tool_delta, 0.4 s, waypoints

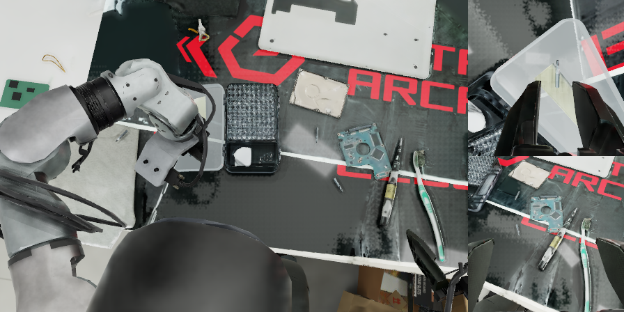R 271 523 22, -25 57 78, 96 7 26, 82. L -70 654 166, 5 100 -2, -79 5 60, 26. Camera 692, 0 98 22, 100 0 0

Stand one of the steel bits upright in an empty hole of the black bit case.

R500500500 L496503507511490495499
